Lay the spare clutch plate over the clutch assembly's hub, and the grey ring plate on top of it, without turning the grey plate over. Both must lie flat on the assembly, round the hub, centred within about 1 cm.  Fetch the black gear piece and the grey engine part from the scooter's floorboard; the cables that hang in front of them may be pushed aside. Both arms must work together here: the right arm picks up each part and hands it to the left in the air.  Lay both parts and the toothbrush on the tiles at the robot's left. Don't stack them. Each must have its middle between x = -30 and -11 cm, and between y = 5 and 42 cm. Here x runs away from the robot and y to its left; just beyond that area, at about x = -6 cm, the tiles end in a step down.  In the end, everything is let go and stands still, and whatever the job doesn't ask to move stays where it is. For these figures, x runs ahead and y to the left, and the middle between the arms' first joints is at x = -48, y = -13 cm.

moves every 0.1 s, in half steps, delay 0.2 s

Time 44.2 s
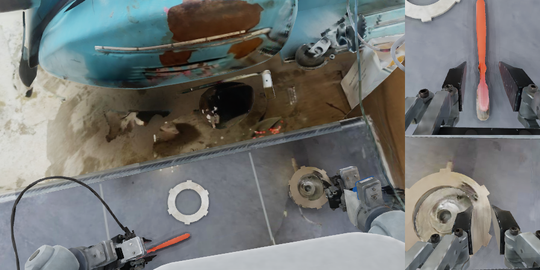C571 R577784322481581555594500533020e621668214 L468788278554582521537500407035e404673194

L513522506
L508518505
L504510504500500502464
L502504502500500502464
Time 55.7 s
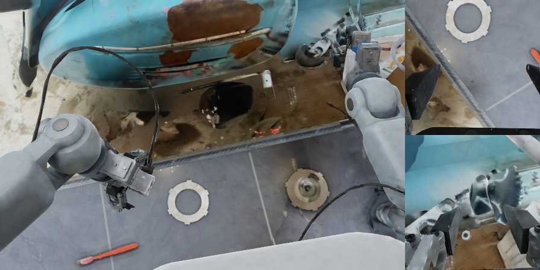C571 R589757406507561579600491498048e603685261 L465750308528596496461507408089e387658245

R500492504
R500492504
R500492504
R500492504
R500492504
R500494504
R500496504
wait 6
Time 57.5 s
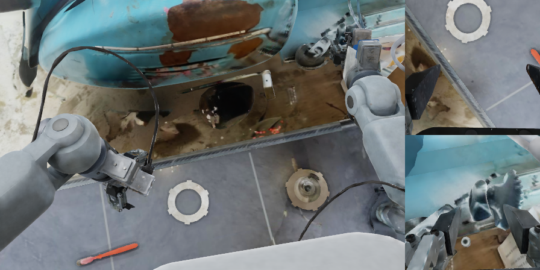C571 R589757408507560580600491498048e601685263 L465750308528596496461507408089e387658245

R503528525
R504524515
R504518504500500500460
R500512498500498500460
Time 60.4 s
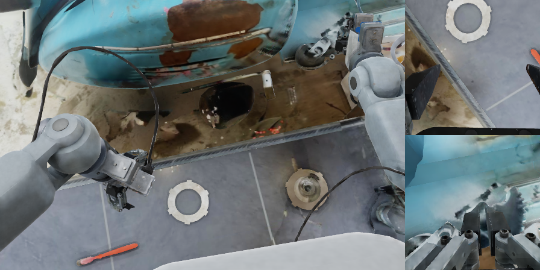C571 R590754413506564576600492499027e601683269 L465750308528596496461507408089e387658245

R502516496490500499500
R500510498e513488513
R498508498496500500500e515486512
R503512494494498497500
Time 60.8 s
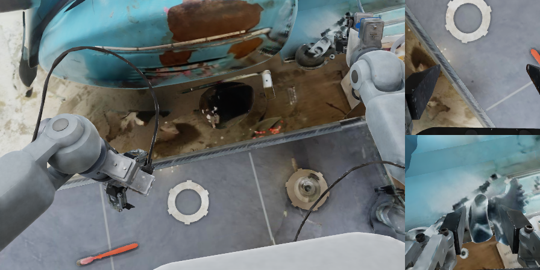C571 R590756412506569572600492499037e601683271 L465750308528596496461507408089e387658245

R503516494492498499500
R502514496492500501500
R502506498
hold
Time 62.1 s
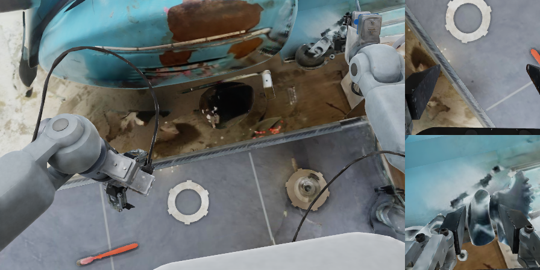C571 R590762414506573568600492499037e601680277 L465750308528596496461507408089e387658245

R501510506e508486517
R505510507
R504510504
R502506500
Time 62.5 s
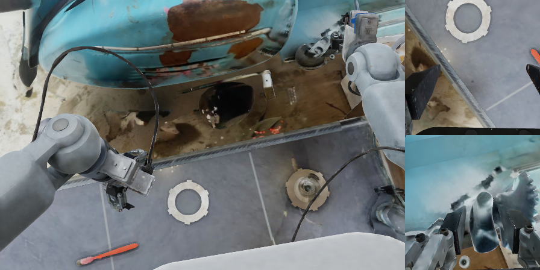C571 R590763416507572569600492499037e600679279 L465750308528596496461507408089e387658245

hold
hold
hold
R498504498
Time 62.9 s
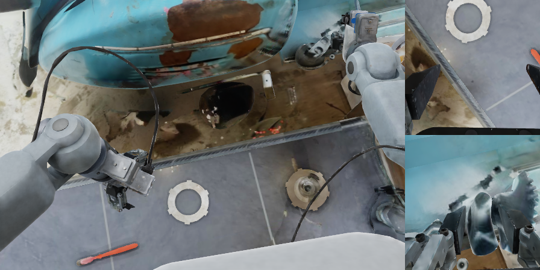C571 R590764416507572569600492498037e600679280 L465750308528596496461507408089e387658245

R498508498
R496510496
R497510494
R498506496500500500462
R500504498500500500462
R500504498500500500472
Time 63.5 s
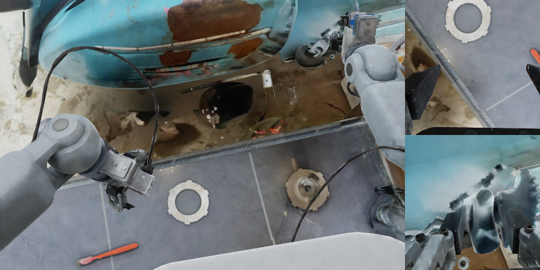C571 R590765416507572569600492499033e600679280 L465750308528596496461507408089e387658245

R500504498500500500472
R498504498500500500472
R498496498
R496488500
R496482500e516490502
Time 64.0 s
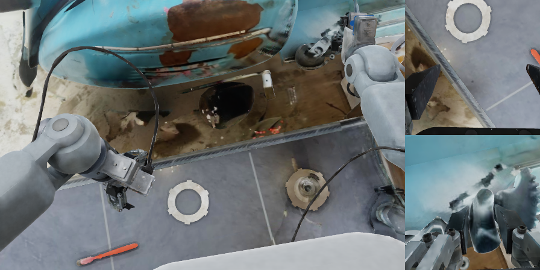C571 R590765416507572569600492498029e600679280 L465750308528596496461507408089e387658245

R498476504e520486504
R501478508
R501482510
R501486510
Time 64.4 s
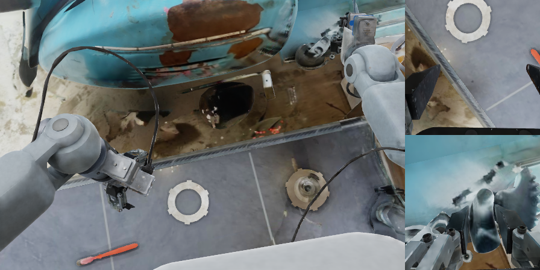C571 R589764414507573568600492499029e602678279 L465750308528596496461507408089e387658245

R501488510
R501488508
R501488508
R501488508
R501488508
R501488508
R501490508
R501492506
R502494504
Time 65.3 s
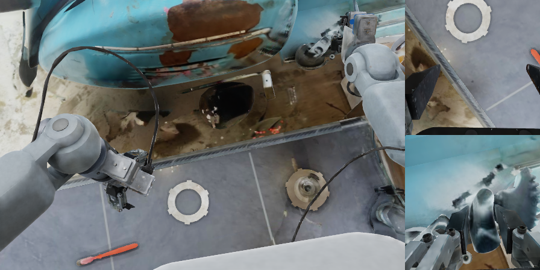C571 R589763415507573568600492499029e603678280 L465750308528596496461507408089e387658245

R500496504
R500496504
R500496504
R498478504
R498460502
R496448502
R494450501
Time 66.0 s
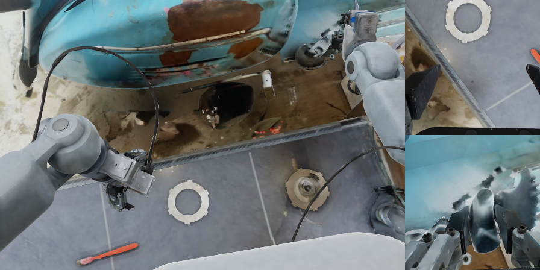C571 R589760415507573568600492498029e603677279 L465750308528596496461507408089e387658245

R492450501e526482501
R492450501e530476503
R496466504
R491484505
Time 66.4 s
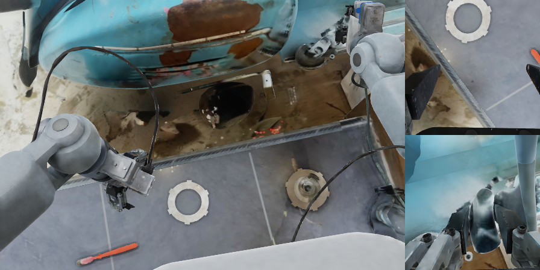C571 R589751414507573568600492498029e607675278 L465750308528596496461507408089e387658245

R496496502
R498496502
R500496502
hold
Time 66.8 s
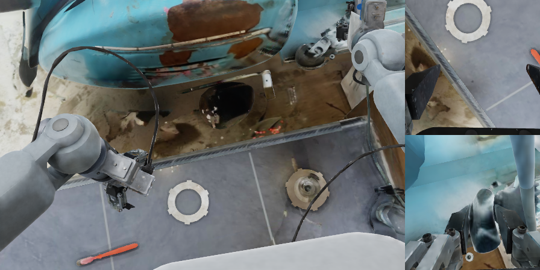C571 R589749415507573568600492498029e610673278 L465750308528596496461507408089e387658245

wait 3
R477496493502492498490
R456496483504484498490
R440498475504478498490
R441502473504478496490e525486489
R443500472506480499490e527482491
R445504468504480498490
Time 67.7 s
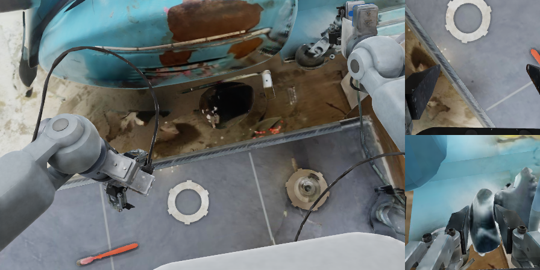C571 R581747412501570571599490509029e612673276 L465750308528596496461507408089e387658245

R452508461504478498490
R456510457504478498490
R465512452502482496490
R465512450502484496490
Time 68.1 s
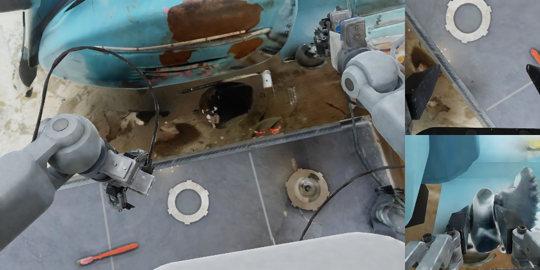C571 R571746407491567574597488523029e617670273 L465750308528596496461507408089e387658245

R468512446502484498490
R472512445502484500490e527482477
R476512441502484498490
R477514439502486498490
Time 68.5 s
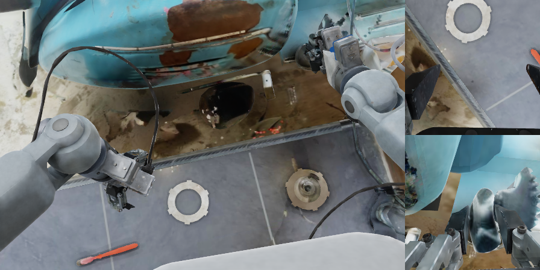C571 R565747398484565574593485533029e622667269 L465750308528596496461507408089e387658245

R479516437502486498490
R481516438500484498490
R483514436500484498490
R483514436502486500490
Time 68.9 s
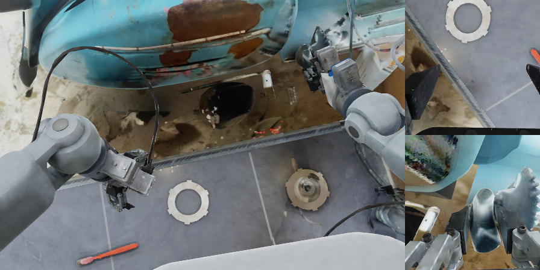C571 R561748387477563574589483542029e627663264 L465750308528596496461507408089e387658245

R481516436502486500490
R481516436502484498490
R479514439502484498490
R477516439500486498490
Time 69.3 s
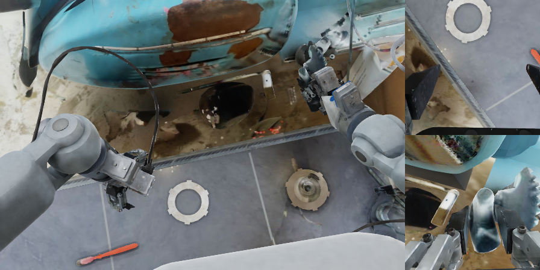C571 R558749376470561573584481551029e632659259 L465750308528596496461507408089e387658245

R472516441500486498490
R470514444502486498490e504500478
R470514446502484498490e504502480
R468514446502482500490
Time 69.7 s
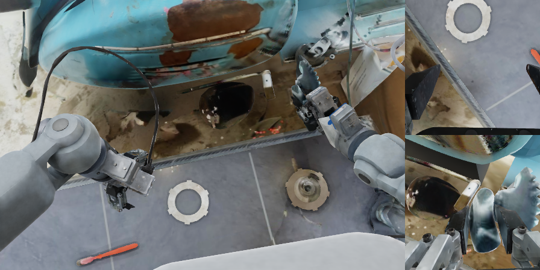C571 R554750366463560571578478559029e634656257 L465750308528596496461507408089e387658245

R465514448504480500490
R465518448504478498490
R463518448504478496490
R467516452504478496490
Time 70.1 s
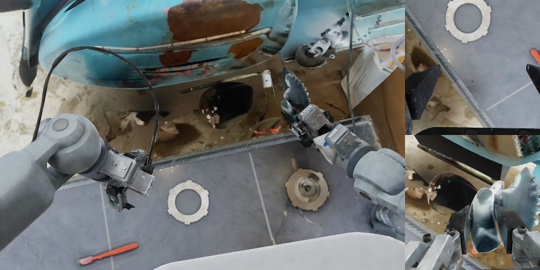C571 R547751356454558568569475568029e635656254 L465750308528596496461507408089e387658245

R463516452502478498490
R461516453502480498490
R460516457504480496490
R454516457504478498490
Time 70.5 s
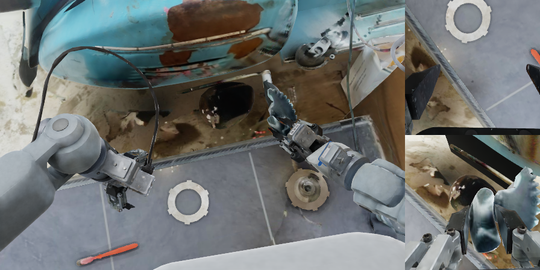C571 R539753348445556562556470577029e635656254 L465750308528596496461507408089e387658245

R452516459504478498490
R454516461504478496490
R452514459504478498490
R452514459504478498490
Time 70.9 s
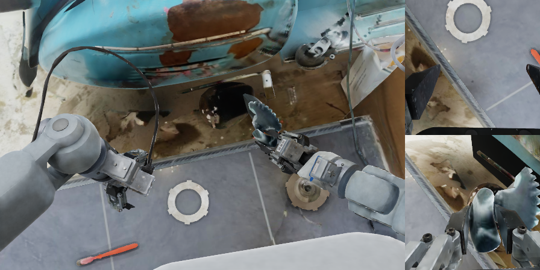C571 R530755340437555555542465584029e634657255 L465750308528596496461507408089e387658245

R452516459502480498490e486522496
R452514461504480498490e484524496
R452512461504478498490
R452514459504478498490
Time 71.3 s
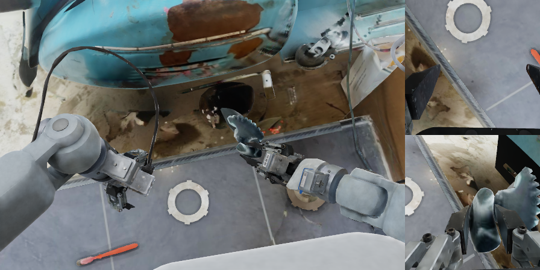C571 R520756333430554546527461588029e632660256 L465750308528596496461507408089e387658245

R452514461504478498490
R450514458502478498490
R452514461504480498490
R450512460504480498490
